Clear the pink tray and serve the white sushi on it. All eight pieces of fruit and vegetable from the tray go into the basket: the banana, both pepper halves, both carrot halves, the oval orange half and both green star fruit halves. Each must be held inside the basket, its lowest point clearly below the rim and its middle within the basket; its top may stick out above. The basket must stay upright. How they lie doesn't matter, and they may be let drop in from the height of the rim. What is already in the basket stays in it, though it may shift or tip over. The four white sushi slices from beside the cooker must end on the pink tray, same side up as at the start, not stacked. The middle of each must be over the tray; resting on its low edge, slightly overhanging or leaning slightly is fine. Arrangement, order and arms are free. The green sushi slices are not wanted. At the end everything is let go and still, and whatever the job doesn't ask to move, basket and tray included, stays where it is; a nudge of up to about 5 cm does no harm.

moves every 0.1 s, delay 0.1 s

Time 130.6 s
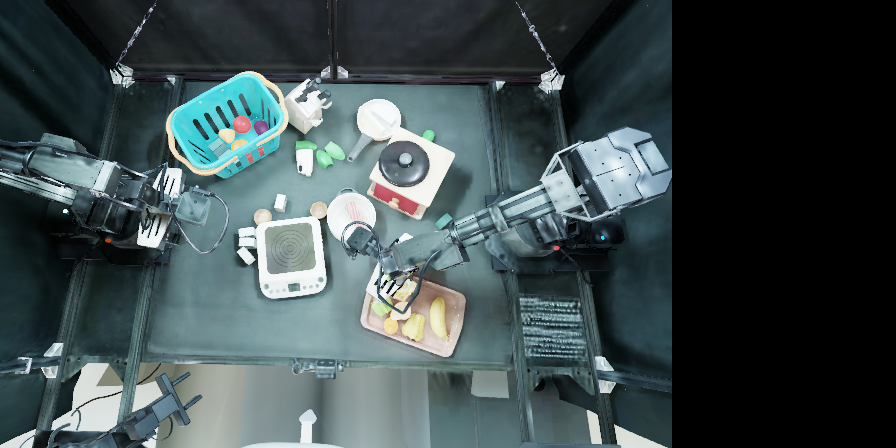C574 R532716283502600501442501419039 L428683304525597496517500599063

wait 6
R501488499
R501475500
R490459508501500503490
R477449517501499506490
R464448529502498509490
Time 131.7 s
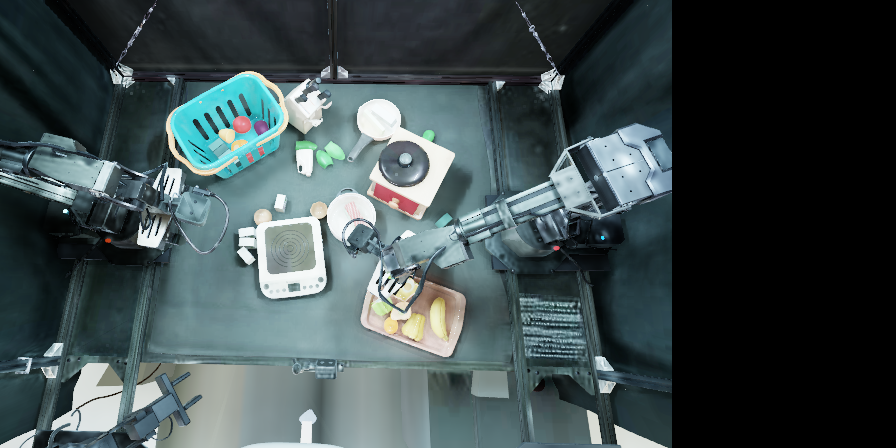C574 R532709284503600501442503418038 L428683304525597496517500599063

R457451538503498510490
R459460538504498510490
R464467534503499510490
R466472530503499509490
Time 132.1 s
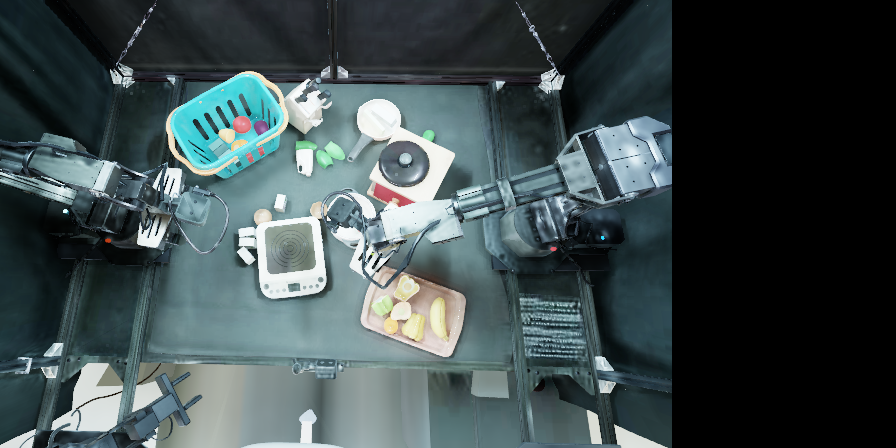C574 R520696295494600505445501416038 L428683304525597496517500599063

R474479522502499507490
R474482523502499507490
R472482526503498507490
R468480530504498508490
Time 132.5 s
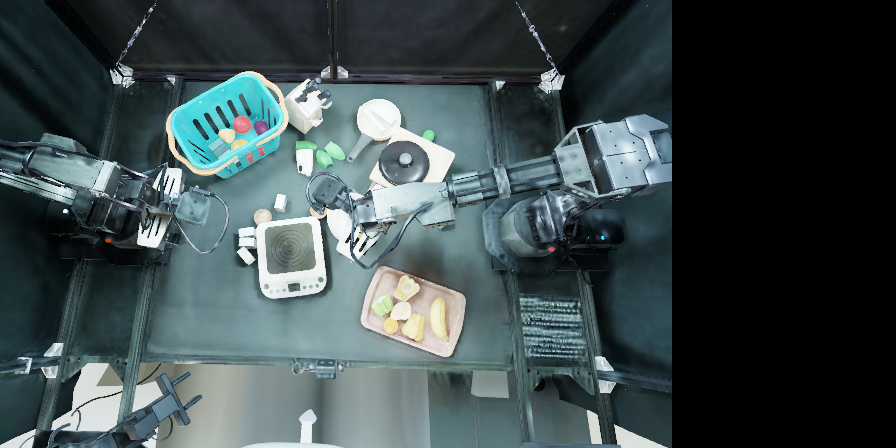C574 R511690302487599507448499415038 L428683304525597496517500599063

R474484525503499507490
R473484525503499507490
R470482526503499508490
R467480531503498509490
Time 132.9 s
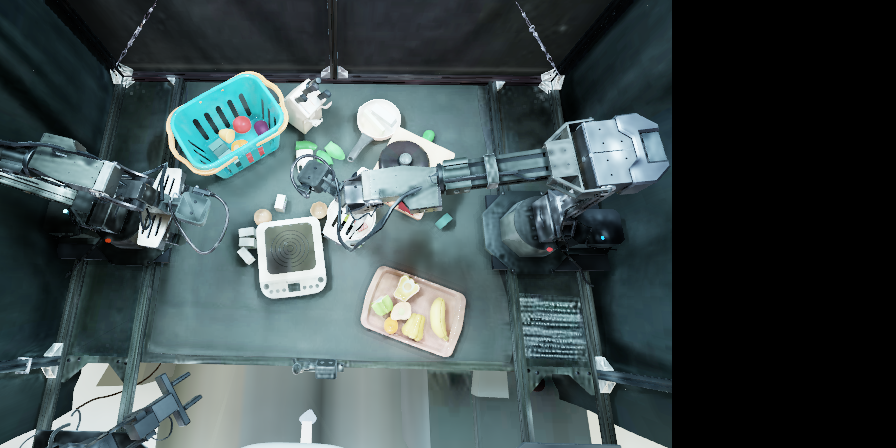C574 R503685310480597510451499413038 L428683304525597496517500599063

R474483525503499508490
R474484526503499508490
R470482527503498509490
R466480531504498510490
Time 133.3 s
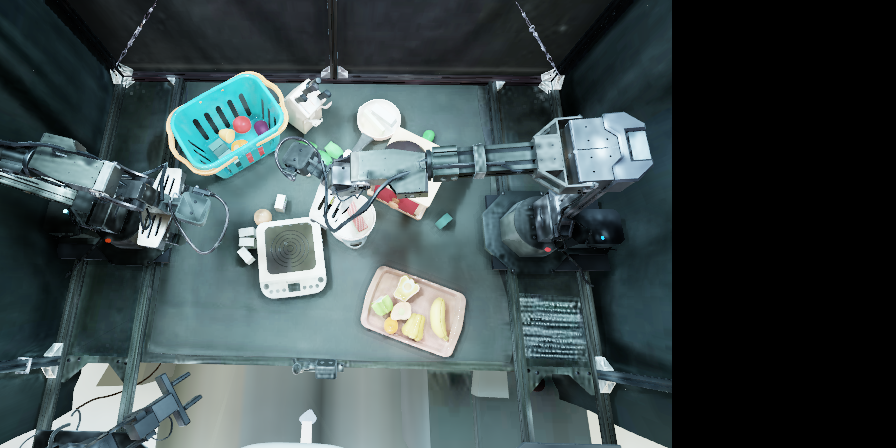C574 R494682318473595513454499411038 L428683304525597496517500599063

R474483527503499508490
R474483526503499508490
R471482527503498509490
R467480531503498510490
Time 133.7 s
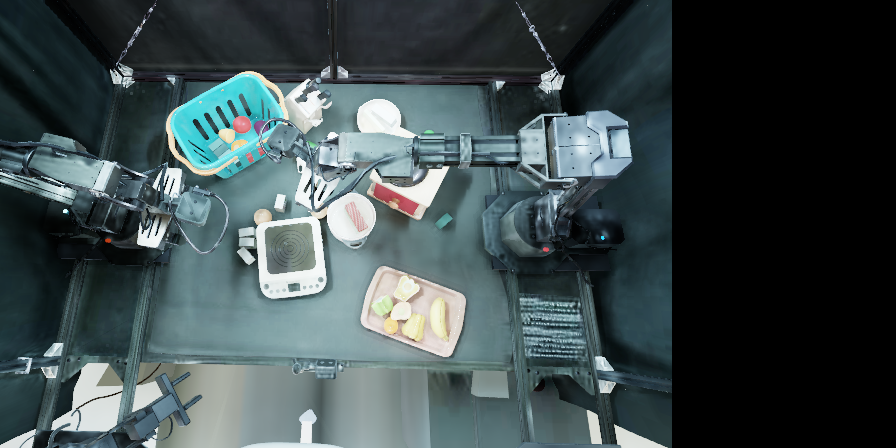C574 R485679326466593515457499410038 L428683304525597496517500599063

R474483526503499508490
R474483527503499509490
R471482528503499509490
R467482533503499510490
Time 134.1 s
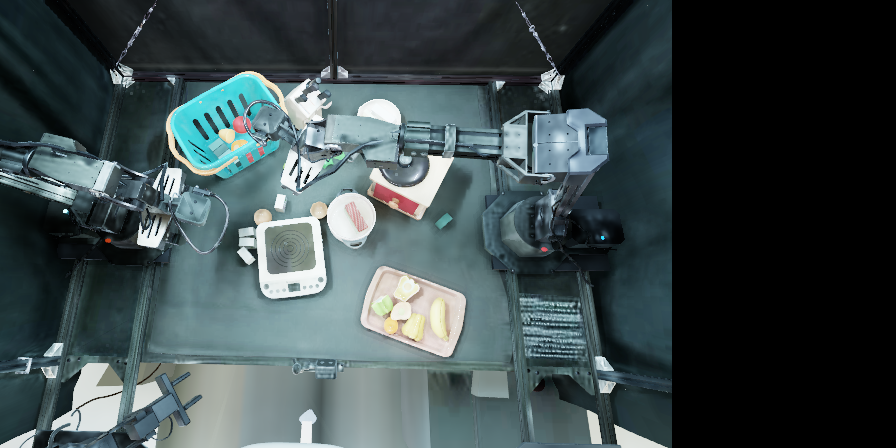C574 R476676334459589517460499408038 L428683304525597496517500599063

R474483527502499509490
R474484527503499509490
R471484529503499509490
R467484532503498510490
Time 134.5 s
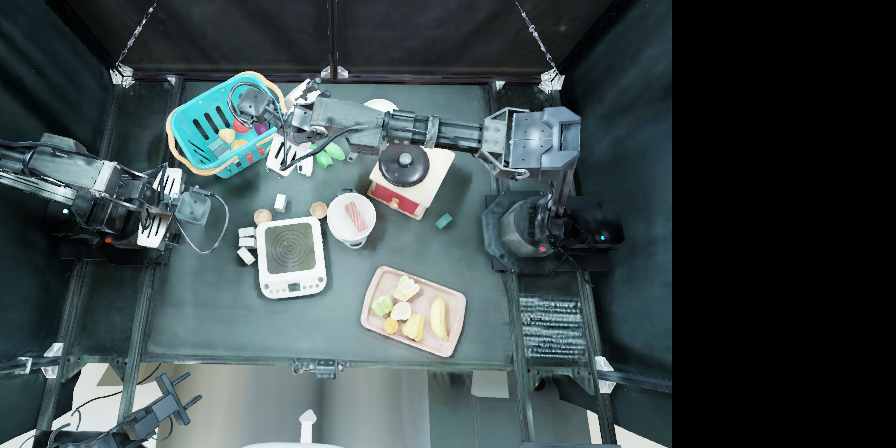C574 R467675342452586519462499407038 L428683304525597496517500599063

R475484527502499509490
R475487528502500509490
R472489530503499509490
R469492533503498509490
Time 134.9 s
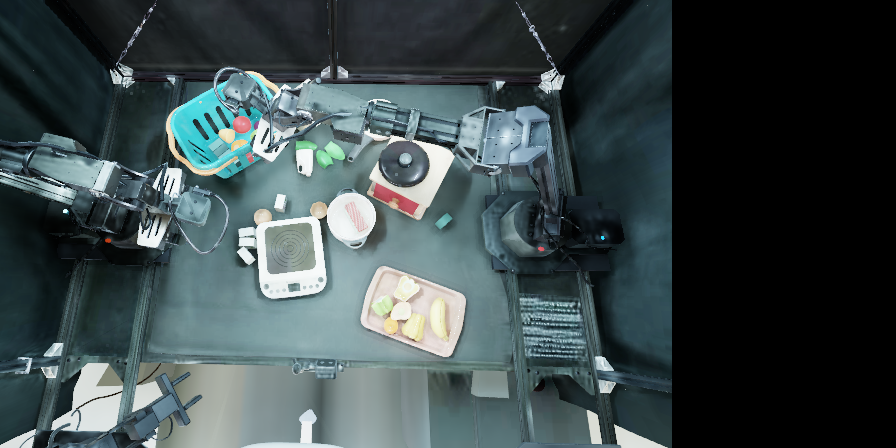C574 R458675350446582519465499406038 L428683304525597496517500599063

R477489527503499508490
R479495527502500508490
R479499523502500508490
R480501522502500508490
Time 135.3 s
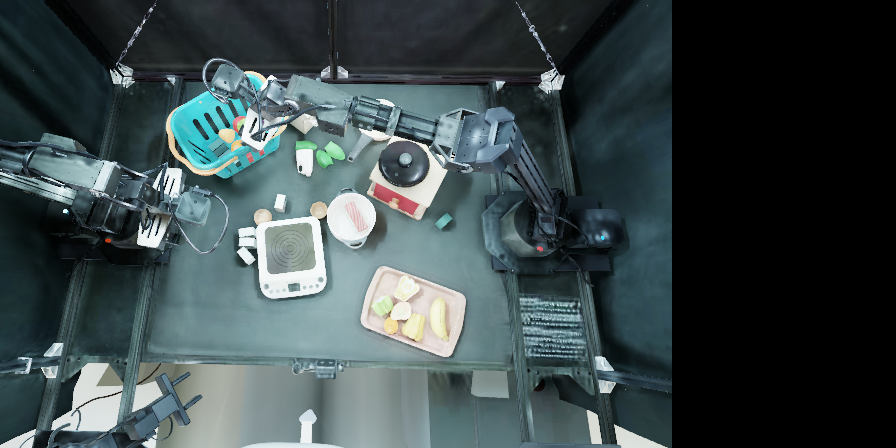C574 R450679358442579520467500405038 L428683304525597496517500599063

R483498520502500507490
R489491515502500506490
R493490511502500506490
R494491510501500506490
